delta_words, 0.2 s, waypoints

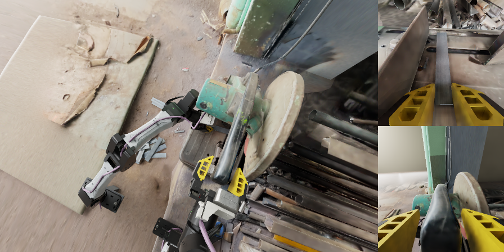R 80 388 -1, 42 -2 91, 91 1 -42, 62. L 108 757 186, 81 51 -30, -33 -2 -94, 24. Camera 981, 0 97 24, 100 0 0

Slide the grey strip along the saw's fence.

R right 0 tipaway 0 close 1 L right 0 tipaway 1 close 1
